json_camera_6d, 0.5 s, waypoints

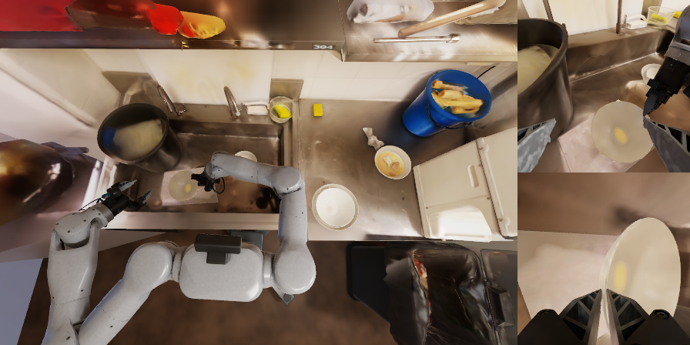R -305 65 1036, -59 41 69, -80 -18 -58, 3. L -478 61 829, 38 -51 77, 89 44 -14, 83. Camera 1140, 0 -30 -95
{"right": {"position": [-0.305, 0.065, 1.036], "rotation": [0.109, 0.895, -0.432, -0.797, -0.181, -0.576], "gripper": 0.003}, "left": {"position": [-0.478, 0.061, 0.829], "rotation": [0.271, -0.737, -0.619, 0.886, 0.442, -0.139], "gripper": 0.083}}

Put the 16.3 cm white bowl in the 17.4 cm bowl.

{"right": {"position": [-0.252, 0.034, 0.914], "rotation": [0.092, 0.899, -0.428, -0.792, -0.194, -0.579], "gripper": 0.000}, "left": {"position": [-0.478, 0.061, 0.829], "rotation": [0.271, -0.737, -0.619, 0.886, 0.442, -0.138], "gripper": 0.083}}
